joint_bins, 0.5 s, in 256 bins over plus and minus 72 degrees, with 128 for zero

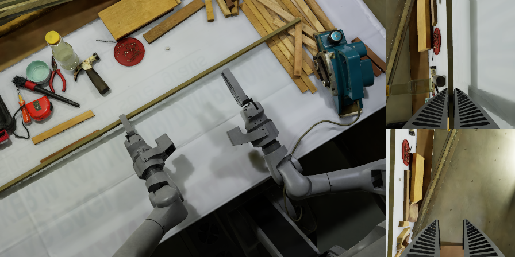R joints -62 -28 -68 -104 -66 -67 -19, 577 -70 163, 98 1 18, -18 9 98, 44. L joints -1 61 118 -114 -20 48 36, 656 264 30, 91 -1 -41, -41 0 -91, 9. Camera 221 261 1381, 21 -13 -97, -51 -86 0

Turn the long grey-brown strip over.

128 128 128 128 128 128 128 97 128 128 128 128 128 127 127 86
